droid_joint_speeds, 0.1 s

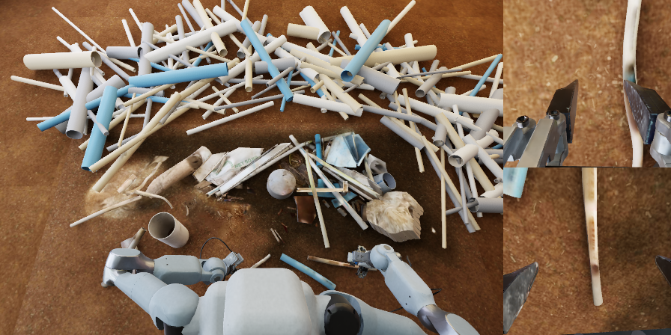R joints -130 16 54 102 -8 -13 -46, 174 -508 161, 1 0 -100, 99 -17 1, 100. L joints 24 -37 79 -117 -70 31 -34, 172 88 110, 12 -28 -95, -79 -61 8, 40. Camera 77 30 1567, 41 -1 -91, -1 -100 1

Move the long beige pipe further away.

[0.00, 0.00, 0.00, 0.00, 0.00, 0.00, 0.00, 0.01, 0.01, -0.10, 0.31, 0.30, 0.14, -0.53, 0.49, 0.31]
